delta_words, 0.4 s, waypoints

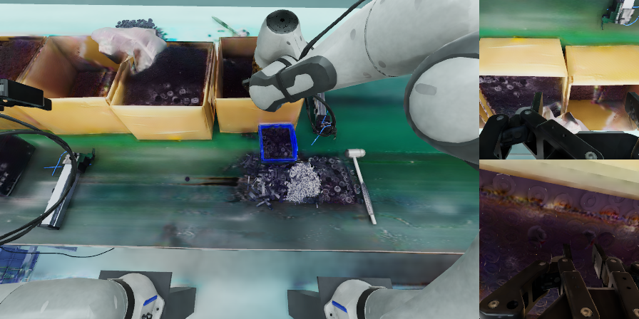R 67 610 604, -7 94 34, -98 0 -20, 28. L -406 333 291, 1 89 46, -100 1 0, 88. Camera 713, 0 89 47, 100 0 0

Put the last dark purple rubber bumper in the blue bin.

R right 1 up 40 away 2 tipaway 15 tipleft 3 close 1 L right 0
